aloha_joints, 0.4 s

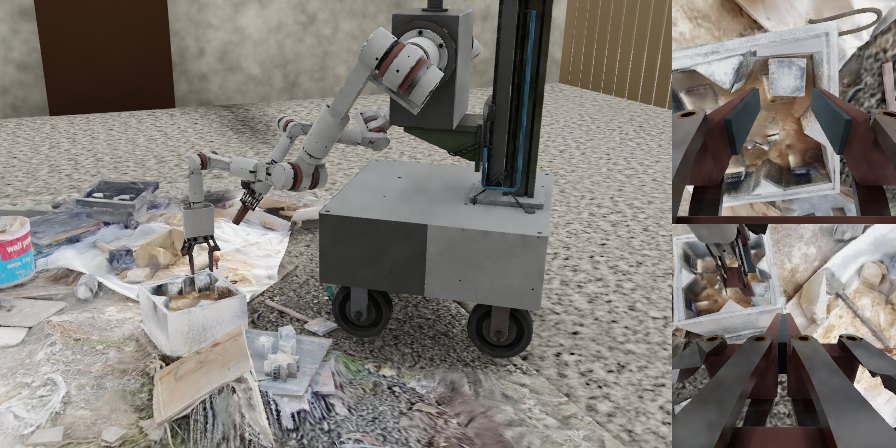R joints 138 -93 -139 -71 27 71 9, 605 65 272, 46 36 -82, 64 -77 2, 0. L joints -124 -100 122 -52 -10 85 19, 662 199 162, 0 -1 -100, -77 -64 0, 46. Torso joints 49. Base. Camera -270 1903 995, 28 -90 -34, -96 -30 0
[-2.156, -1.741, 2.129, -0.901, -0.179, 1.478, 0.332, 0.59, 2.401, -1.617, -2.425, -1.241, 0.471, 1.231, 0.158, 0.00, 0.049, 0.000, 0.000, 0.000]

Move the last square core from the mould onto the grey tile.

[-2.168, -1.754, 2.124, -0.884, -0.175, 1.476, 0.335, 0.60, 2.401, -1.617, -2.425, -1.241, 0.471, 1.231, 0.158, 0.00, 0.049, 0.000, 0.000, 0.000]
